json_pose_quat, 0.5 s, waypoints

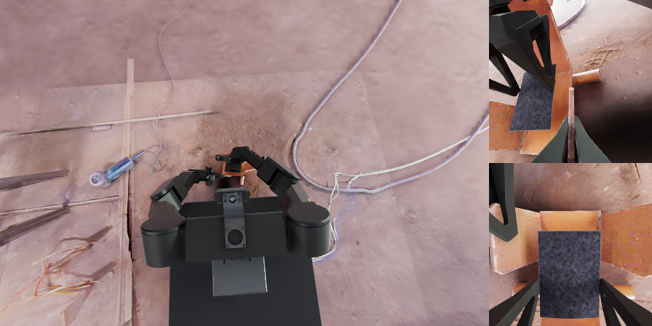R 413 11 71, 1 13 -99, 98 -19 -1, 60. L 364 78 55, 4 -94 -35, -92 10 -38, 5. Camera -49 -22 1425, 33 -2 -94, -7 -100 -1
{"right": {"position": [0.413, 0.011, 0.071], "rotation": [0.047, -0.769, -0.636, -0.046], "gripper": 0.060}, "left": {"position": [0.364, 0.078, 0.055], "rotation": [0.302, 0.465, -0.677, 0.484], "gripper": 0.005}}

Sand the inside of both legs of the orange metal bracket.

{"right": {"position": [0.418, 0.009, 0.073], "rotation": [0.047, -0.769, -0.636, -0.052], "gripper": 0.049}, "left": {"position": [0.365, 0.077, 0.051], "rotation": [0.298, 0.468, -0.682, 0.477], "gripper": 0.000}}
